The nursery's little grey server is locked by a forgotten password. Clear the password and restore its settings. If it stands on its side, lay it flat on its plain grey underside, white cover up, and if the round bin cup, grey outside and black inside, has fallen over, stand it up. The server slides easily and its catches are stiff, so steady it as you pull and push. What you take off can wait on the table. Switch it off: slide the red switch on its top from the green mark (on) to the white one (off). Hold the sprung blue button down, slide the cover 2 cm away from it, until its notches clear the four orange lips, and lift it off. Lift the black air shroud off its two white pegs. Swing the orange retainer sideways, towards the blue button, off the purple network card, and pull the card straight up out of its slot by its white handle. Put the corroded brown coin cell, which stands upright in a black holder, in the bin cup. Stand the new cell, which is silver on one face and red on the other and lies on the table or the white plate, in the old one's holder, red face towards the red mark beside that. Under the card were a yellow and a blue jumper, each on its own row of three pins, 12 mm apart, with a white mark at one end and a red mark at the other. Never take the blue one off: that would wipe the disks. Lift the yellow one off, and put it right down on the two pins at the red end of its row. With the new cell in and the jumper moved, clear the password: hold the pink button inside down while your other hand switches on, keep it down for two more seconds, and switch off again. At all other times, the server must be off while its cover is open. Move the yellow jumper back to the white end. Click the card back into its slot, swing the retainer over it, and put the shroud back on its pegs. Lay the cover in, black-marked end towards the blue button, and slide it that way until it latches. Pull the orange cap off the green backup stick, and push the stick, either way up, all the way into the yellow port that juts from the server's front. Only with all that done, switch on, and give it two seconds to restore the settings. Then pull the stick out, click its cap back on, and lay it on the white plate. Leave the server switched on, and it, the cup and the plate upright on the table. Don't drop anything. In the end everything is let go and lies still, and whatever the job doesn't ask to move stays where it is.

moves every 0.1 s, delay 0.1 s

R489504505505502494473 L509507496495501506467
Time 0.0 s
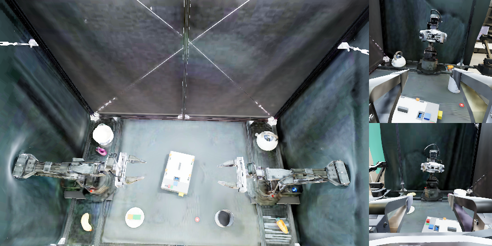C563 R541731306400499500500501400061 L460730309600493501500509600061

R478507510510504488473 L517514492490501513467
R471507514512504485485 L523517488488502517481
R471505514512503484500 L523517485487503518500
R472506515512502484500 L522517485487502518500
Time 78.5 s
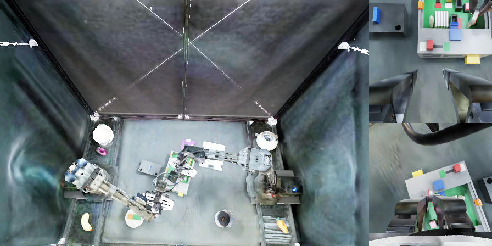C563 R499784311486592462587493452006 L476784292513585551403501523034

R498504522506484505495 L499503500
R498509522506483505495 L499503500
R498516518505488504495 L499503500
R499520513504493502495 L499502500
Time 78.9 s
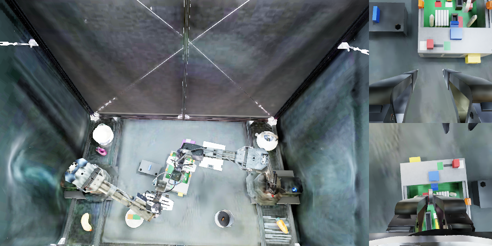C563 R498787317488593466596502471006 L476785292513585551403501524034

R500515508502497501495
R503516504
R504516503
R504516503
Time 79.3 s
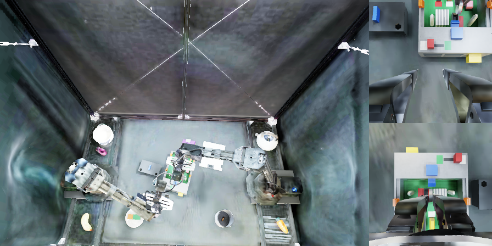C563 R497792318488594468597504474006 L476785292513585551403500524034

R504514502
R505510502
R506509502
R506509502
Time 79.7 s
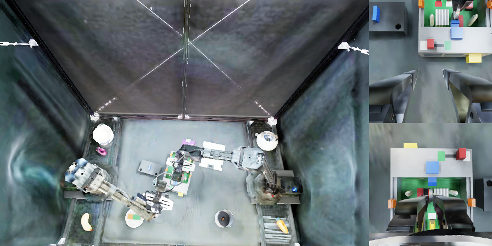C563 R497795319488594468597504474006 L476785292513585551403500524034

R506510502
R506510502
R506508502
R505504501
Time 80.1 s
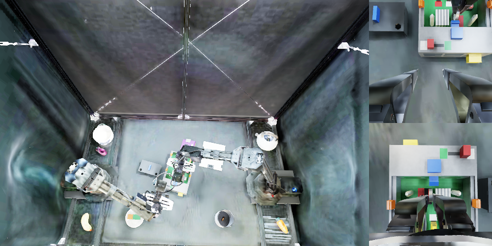C563 R497798319488594468597504474006 L476785292513585551403500524034

R505503501
R505503501
R504502502
R504502502
R503501502
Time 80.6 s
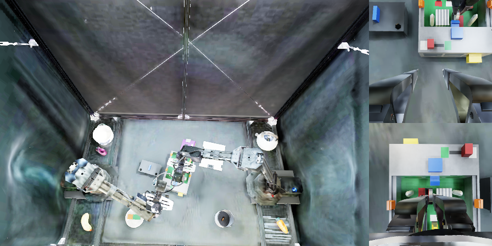C563 R498799319488594468596504474006 L476785292513585551403500524034

R502501501
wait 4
R501502500
R501505500500500499495
R501507500
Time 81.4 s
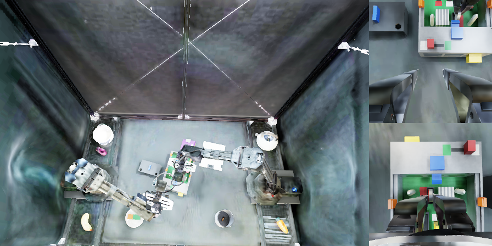C563 R499799319489594468596502473006 L476785292513585551403500524034

R500508501500500498495
R499509500
R499509500
R499507500
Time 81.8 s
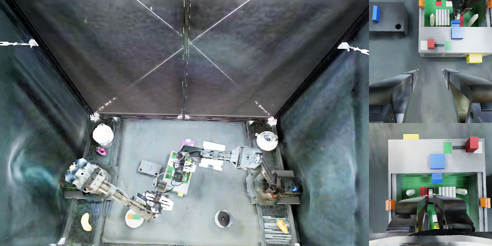C563 R499802319490594467596501473006 L476785292513585551403500524034

R499504500
R498501500
R498501500
hold
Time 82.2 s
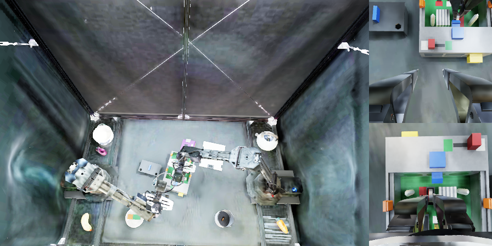C563 R499803319490594467596501473006 L476785292513585551403500524034

hold
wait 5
R500500501500500500514
R500500501500500500511
R499499500500500500507
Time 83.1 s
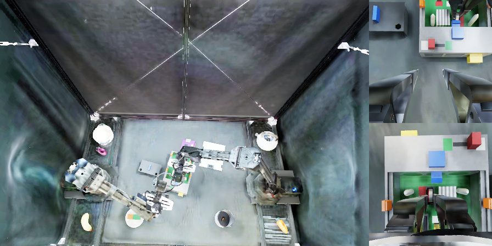C563 R499803319491594468596500473016 L476785292513585551403500524034

R499499499
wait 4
R499493500500500501500
R500488500500500502500
R499476500
R498463500500500503500
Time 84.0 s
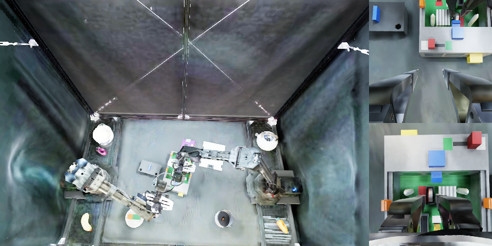C563 R499802319491594467597500474016 L476785292513585551403500524034

R498454501501500503500
R498451501
R500462515
R502476526502500500500
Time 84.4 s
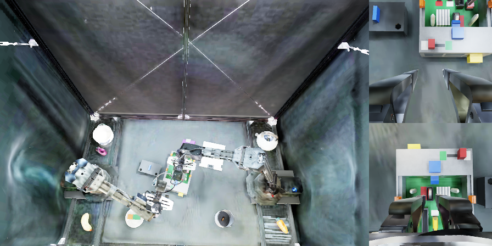C563 R499789320490594467597501474016 L476785292513585551403500524034

R503486528
R503495524
R502503519
R502506516501500499500
